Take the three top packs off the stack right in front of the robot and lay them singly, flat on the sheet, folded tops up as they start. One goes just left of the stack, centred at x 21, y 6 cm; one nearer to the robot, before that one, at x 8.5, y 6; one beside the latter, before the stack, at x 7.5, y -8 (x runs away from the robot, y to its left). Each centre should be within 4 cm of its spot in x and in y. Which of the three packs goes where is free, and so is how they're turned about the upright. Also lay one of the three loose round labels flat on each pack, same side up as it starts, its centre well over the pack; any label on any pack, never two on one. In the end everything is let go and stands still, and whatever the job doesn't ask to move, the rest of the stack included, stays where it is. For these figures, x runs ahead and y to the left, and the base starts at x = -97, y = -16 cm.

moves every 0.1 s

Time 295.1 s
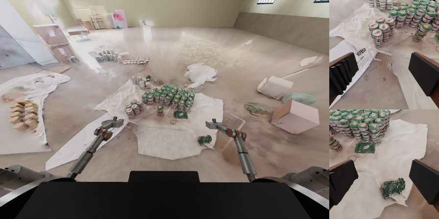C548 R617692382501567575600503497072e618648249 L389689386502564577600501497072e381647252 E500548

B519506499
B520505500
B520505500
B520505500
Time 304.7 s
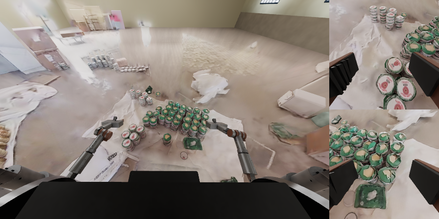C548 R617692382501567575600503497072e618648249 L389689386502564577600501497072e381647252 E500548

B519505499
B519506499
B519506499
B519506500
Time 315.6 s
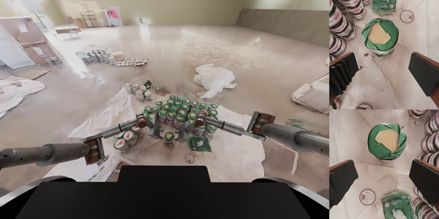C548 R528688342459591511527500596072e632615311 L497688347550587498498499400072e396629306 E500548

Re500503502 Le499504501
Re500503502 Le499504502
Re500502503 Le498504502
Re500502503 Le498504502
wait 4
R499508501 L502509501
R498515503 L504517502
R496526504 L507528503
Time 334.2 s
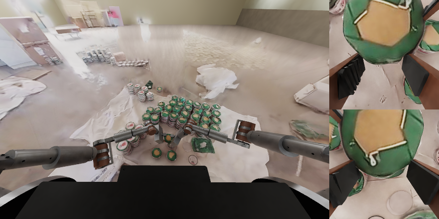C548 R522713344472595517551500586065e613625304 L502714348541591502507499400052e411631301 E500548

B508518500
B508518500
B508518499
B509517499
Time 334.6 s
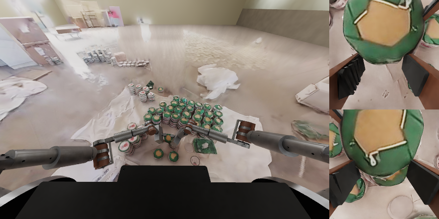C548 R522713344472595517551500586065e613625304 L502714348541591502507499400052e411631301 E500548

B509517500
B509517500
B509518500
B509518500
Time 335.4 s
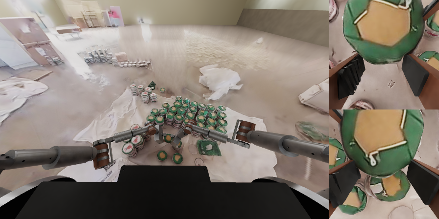C548 R522713344472595517551500586065e613625304 L502714348541591502507499400052e411631301 E500548

B508518500
B507513500
B505509500
B503505500
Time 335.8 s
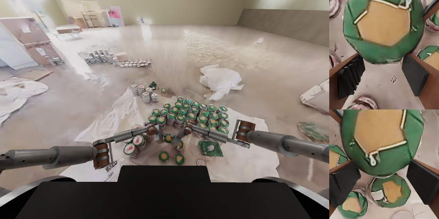C548 R522713344472595517551500586064e613625304 L502714348541591502507499400052e411631301 E500548

hold
hold
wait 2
R495501499500496500490 L497501497500496500500
R491502498500492500490 L494502494500493500500
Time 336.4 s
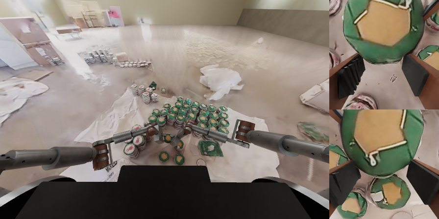C548 R521713344472595516548500588064e612625305 L501715348541591504511500401052e409633299 E500548

R485503497500487500490 L488504487500487500500
R481504496500482501490 L482506483500482500500
R480508495500482501490 L482511480500482499500
R481511495500484500490 L484514482500484499500
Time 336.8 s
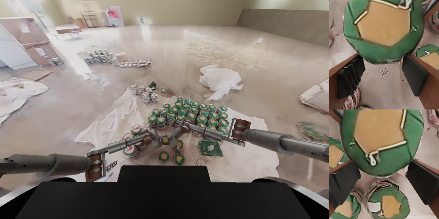C548 R515717342469595508526500597064e606624306 L494718341538591514535500406052e403640288 E500548

R487524496500490500490 L490527488499490500500
R492536498500496501490 L496538494500496500500
R496533497 L499533497
R497527497 L500527497
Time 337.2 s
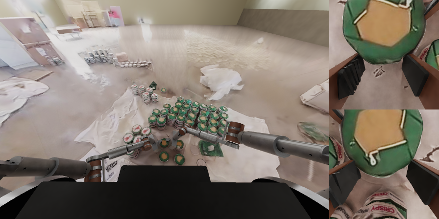C548 R512729342468594506519500598064e597626303 L492731339538591517542500409052e404642282 E500548

R498517498 L500516500
R498509498 L501508501e500497507
R500504499500499500508 L499504500500500500510e496498506
R502502499 L496503499500500500510
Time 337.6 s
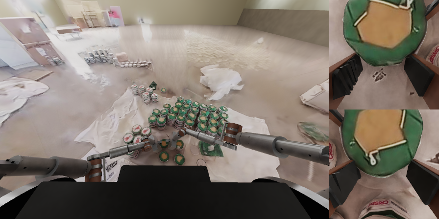C548 R512732342467594506518500598064e594626302 L491734340538591517541500409061e404642284 E500548

R503502499500500500514 L496503498500500500513
R505504499500500500508 L496503498500500500510
R503502499 L498502499
hold
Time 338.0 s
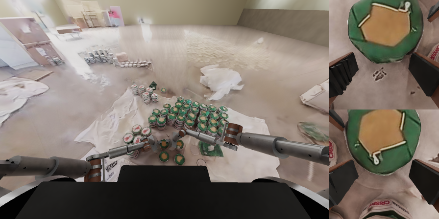C548 R512733341467594506518500598071e595627301 L491735339538591518541500409072e403642283 E500548

hold
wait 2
R500495500 L499494500
R501489500 L500488499
R502471501 L499471499
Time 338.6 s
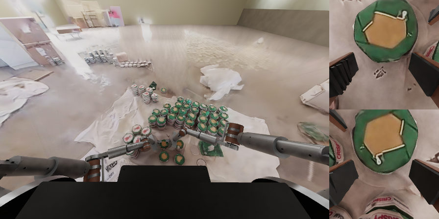C548 R512729340466594505519501598071e598626303 L491730339538591517541500409072e402642283 E500548

R503457500 L498456499
R504450502 L498443499
R505447502 L498436499
R515459503501494496494 L495440498
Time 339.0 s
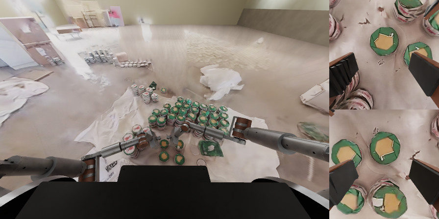C548 R514708340467594505517501599070e609621309 L489706338538591517541500409072e396642284 E500548

R525472503501489493494 L493446497e495501498
R540492504502482488485 L489456495e494502495
R552507504502475484487 L486464493
R557513504502475483484 L482468493500502499500
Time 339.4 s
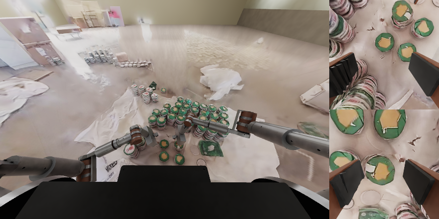C548 R532706340485599500486498599051e614615315 L484688336539591517540500409072e391642284 E500548

R558514505502477483488 L482469494500503498500
R559519504501485489493 L473475499501512496500
R559524504501492495500 L466481504502521493500
R563528504500497497500 L459485509502525492500
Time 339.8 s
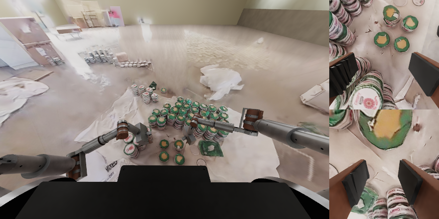C548 R557715343499600500467499594040e624612315 L472679334549587507518498402072e375638288 E500548

R563530502 L457486510502527492500
R548523501 L465489510501520494500
R534516500 L475493507501513496500
R517508500 L489497503501506498500
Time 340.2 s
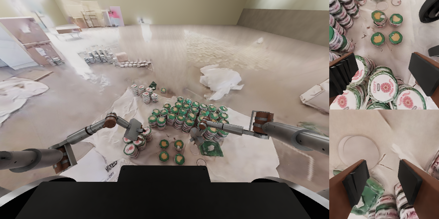C548 R575723343500600500467500594040e634613312 L460674337557582494490500400072e359628295 E500548

R505502499 L496500502
hold
hold
R498508499
R497515497
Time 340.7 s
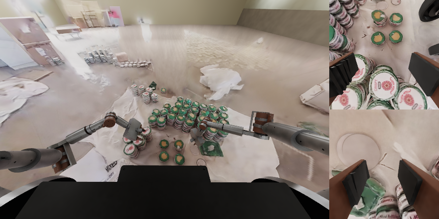C548 R575725343500600500467500594040e634614311 L460674337557582494490500401072e358628295 E500548

R496523495501500500500
R497529495
R498525496
R499518498
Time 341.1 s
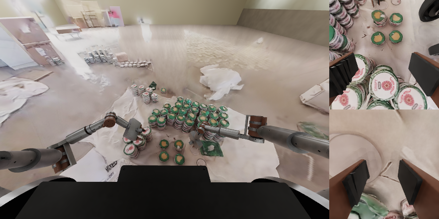C548 R574735341500600501467500594040e629618308 L460674337557582494490500400072e358628295 E500548

R499510499
R500505499
R499502500500500500460
R500501499500500500460
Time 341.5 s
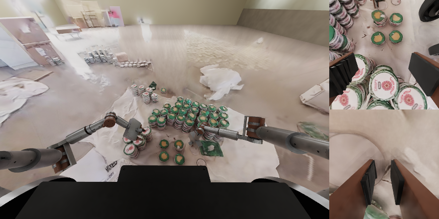C548 R574737341500600501467500594015e628619308 L460674337557582494490500400072e358628295 E500548

R500500499500500501480
R500500500500500500489
R500500500500500500489
R499500500500500500489
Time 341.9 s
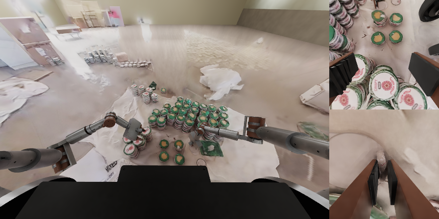C548 R574737341500600501467499594011e629619308 L460674337557582494490500400072e358628295 E500548

R501488500
R500475500
R501458502
R500445502
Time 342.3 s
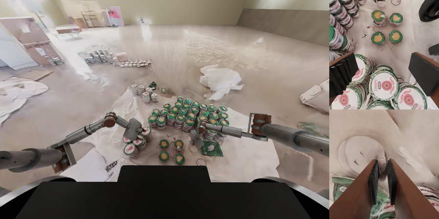C548 R574725340501600500467500594011e634615310 L460674337557582494490500400072e358628295 E500548

R501454503
R501466503
R501483501
R500495501
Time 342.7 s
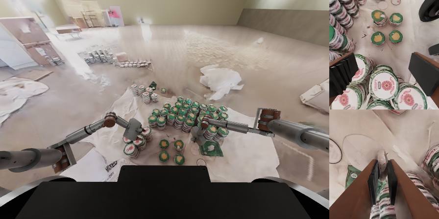C548 R574713341500600500466500594011e639609313 L460674337557582494490500400072e358628295 E500548

hold
hold
hold
hold
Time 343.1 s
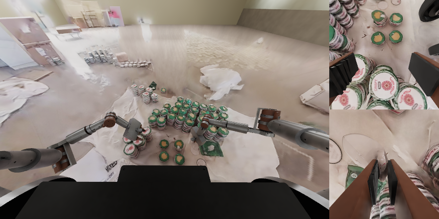C548 R574713341500600500467500594011e639609313 L460674337557582494490500400072e358628295 E500548

hold
hold
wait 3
R490497499499503502490
R481494498499506503490
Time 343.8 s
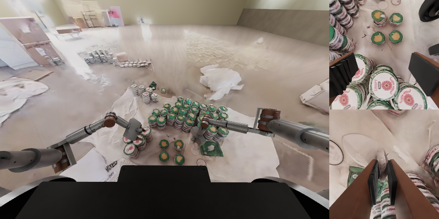C548 R572712340499600500470500595011e638609313 L460674337557582494490500400072e358628295 E500548

R463487496498511505490
R447482493496516507490
R439480493496517508490
R439479493496517508490
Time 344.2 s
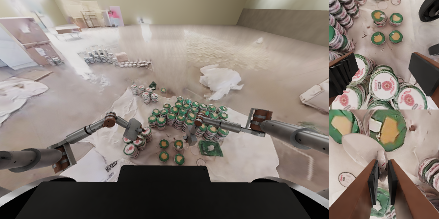C548 R551705338489599496493503600011e629612314 L460674337557582494490500400072e358628295 E500548

R439483492496518508490
R439488492497518508490
R439500491496518508490
R439511491496518509490
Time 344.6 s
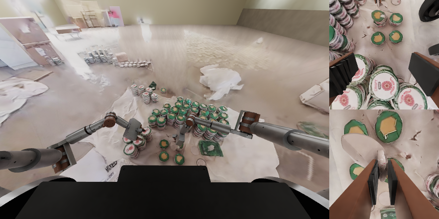C548 R524701336475597497521509597011e614617313 L460674337557582494490500400072e358628295 E500548

R439516490496518508490
R439518489495518508490
R444519492496516508490
R451521494497515506490
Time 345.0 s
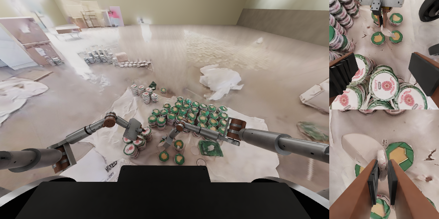C548 R500709334464593500544517588011e598623306 L460674337557582494490500400072e358628295 E500548

R474524504501510502490
R493526512504504500490
R507525519505501498490
R512523521505500496490
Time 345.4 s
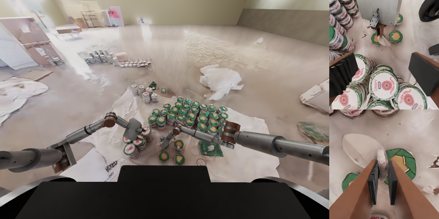C548 R498720340465593507550512586011e590625303 L460674337557582494490500400072e358628295 E500548

R512517521505500496490
R512512519505500497490
R511509520505500497490
R511509519505500497490
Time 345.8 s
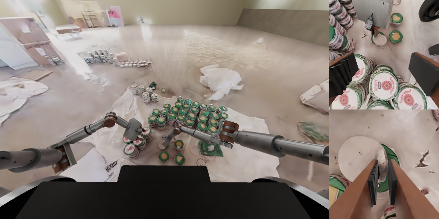C548 R503725348469594514550504586011e588624303 L460674337557582494490500400072e358628295 E500548

R508507514503500498490
R506505509502500499490
R502502504501500500519
R501501501500500500519
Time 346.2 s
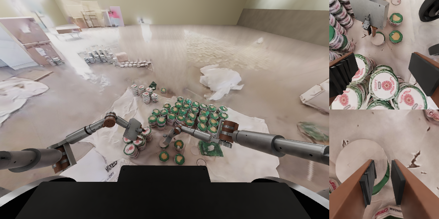C548 R505727351470594517550501586025e587623304 L460674337557582494490500400072e358628295 E500548

R500500500500500500509
hold
hold
hold
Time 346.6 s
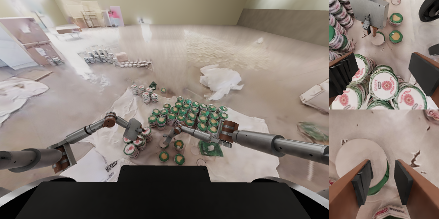C548 R505727351470594517550501586029e588623304 L460674337557582494490500400072e358628295 E500548

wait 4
R500489500
R500477500
R508464501500498498500
R516457499500496497500
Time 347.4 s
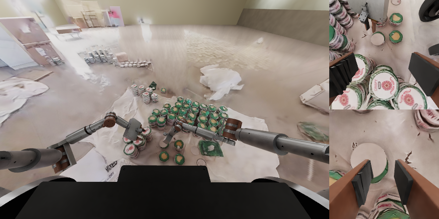C548 R507715351472595515549500587029e594622307 L460674337557582494490500400072e358628295 E500548

R536474497500490494500
R555494493498485491500
R566504492497483489506
R568507491497483488506
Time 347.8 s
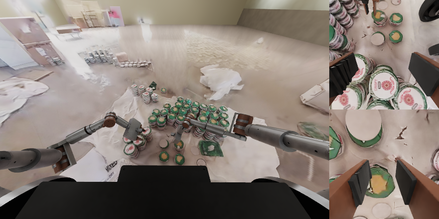C548 R530712347483598507528498596034e611618312 L460674337557582494490500400072e358628295 E500548

R568507490497483488500
R568507490498482488500
R568510490498485490500
R567513490498489492500
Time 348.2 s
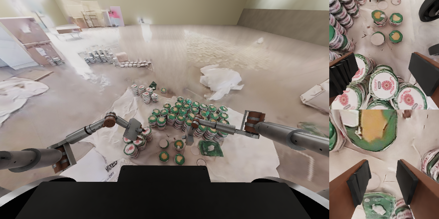C548 R558715343497600501504499600035e626614313 L460674337557582494490500400072e358628295 E500548

R565518490499495495500
R563522490
R549518491
R535513493
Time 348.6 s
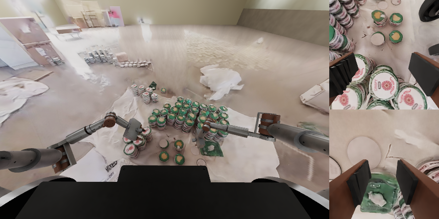C548 R580723339500600501501499600035e641613308 L460674337557582494490500400072e358628295 E500548

R516506496
R504502498
hold
hold
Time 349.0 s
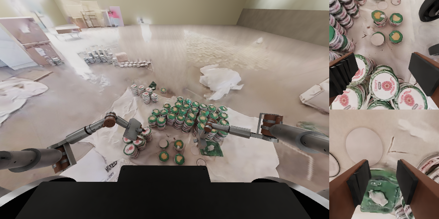C548 R583723339501600501502499600035e643613307 L460674337557582494490500400072e358628295 E500548

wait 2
R496507500
R492513499500499500500
R490523497
R489530497
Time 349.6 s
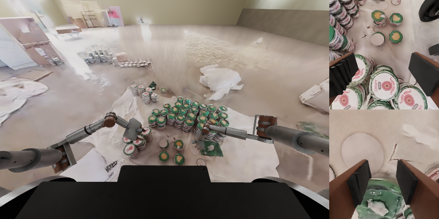C548 R579730338500600500500500600035e638616306 L460674337557582494490500400072e358628295 E500548

R493525496
R497518497
R499510499
R500505500
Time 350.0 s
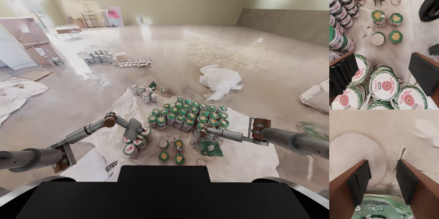C548 R578737337500600500500500600035e634620305 L460674337557582494490500400072e358628295 E500548

R499502500500500500464
R500501499500500500464
R500501500500500500484
R500501500500500500491
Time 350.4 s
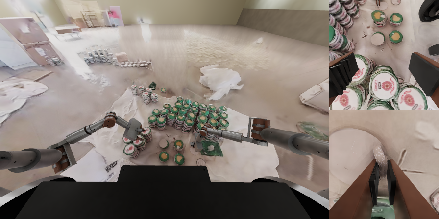C548 R578737337500600500500500600010e634620305 L460674337557582494490500400072e358628295 E500548

R500500500500500500491
R500500500500500500491
R500488500
R500475500
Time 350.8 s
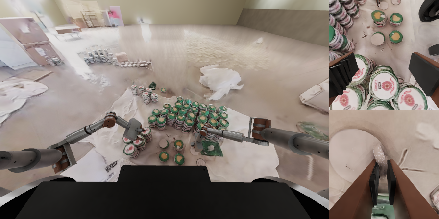C548 R578734336500600500500500600010e635619305 L460674337557582494490500400072e358628295 E500548

R501459501
R501446502
R500453503
R500466503
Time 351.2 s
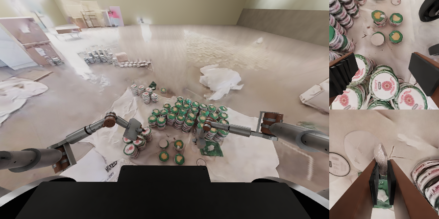C548 R578716337500600500500500600010e643611309 L460674337557582494490500400072e358628295 E500548

R501483502
R501496502
hold
hold
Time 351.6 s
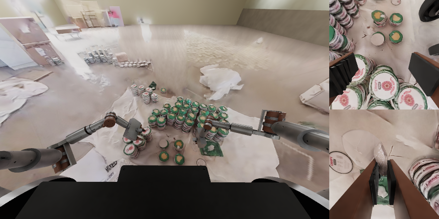C548 R578713337500600500500500600010e644609310 L460674337557582494490500400072e358628295 E500548

hold
hold
hold
hold
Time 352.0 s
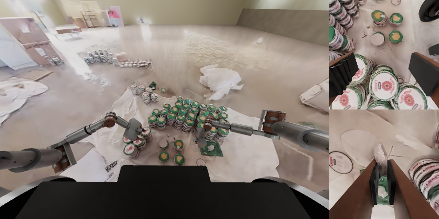C548 R578713337500600500500500600010e644609310 L460674337557582494490500400072e358628295 E500548

R490496495499500500491
R481493490498500501491
R463487483497500503491
R450482476496500503491
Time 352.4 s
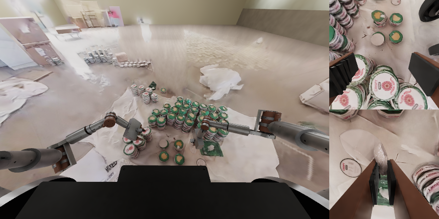C548 R568709331499600496501504600010e639611311 L460674337557582494490500400072e358628295 E500548

R443480474496500504491
R442480473496500504491
R442483473496500504491
R442486473496500504491
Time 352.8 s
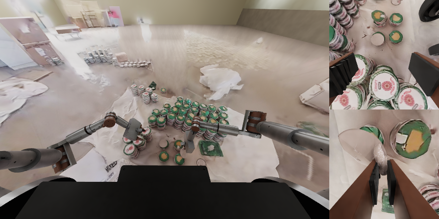C548 R544702320493599490501510600010e624615313 L460674337557582494490500400072e358628295 E500548

R442498472496500504491
R442509472496500504491
R442515471495500504491
R442517470495500504491
